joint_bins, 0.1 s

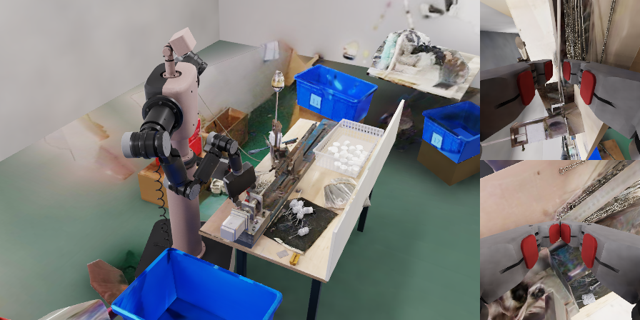R joints -84 109 -151 104 -4 -108 107, 330 -95 24, 12 24 -96, 72 64 25, 9. L joints -48 -114 133 -55 -16 -62 150, 366 97 55, 97 -21 -11, -6 22 -97, 27. Camera 457 -1623 1346, -8 82 -56, 99 10 0

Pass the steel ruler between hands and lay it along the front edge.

128 128 128 128 128 128 128 22 130 128 128 123 129 131 130 78
